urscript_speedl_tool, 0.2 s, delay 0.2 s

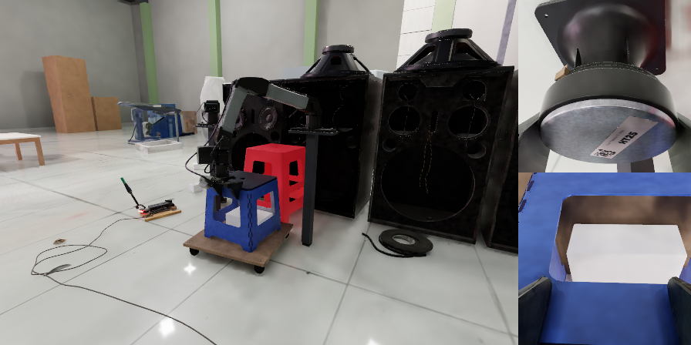R -135 372 1078, -1 100 -8, -84 4 54, 87. L -284 599 1786, 1 100 1, 99 0 -17, 80. Camera 684, 0 24 97, 100 0 0

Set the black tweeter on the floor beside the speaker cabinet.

speedl(in_tool([0.000, 0.000, 0.000, 0.00, 0.00, 0.00]), a=5) # right
rq_move(0) # right
speedl(in_tool([-0.002, 0.002, 0.024, -0.01, -0.01, 0.00]), a=5) # left
rq_move(103) # left
